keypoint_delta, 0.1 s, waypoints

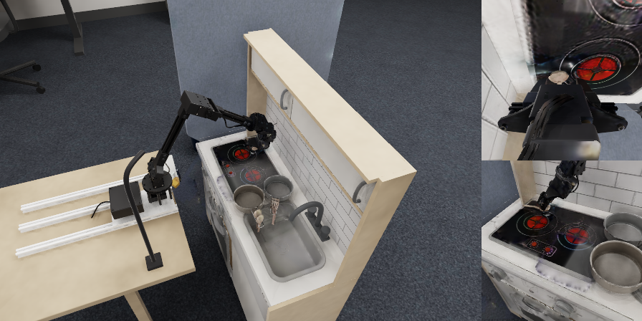R 52 827 914, -25 83 50, -90 -1 -43, 41. Camera 864, 0 71 71, 100 0 0

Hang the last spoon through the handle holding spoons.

R501501505502497505495498500
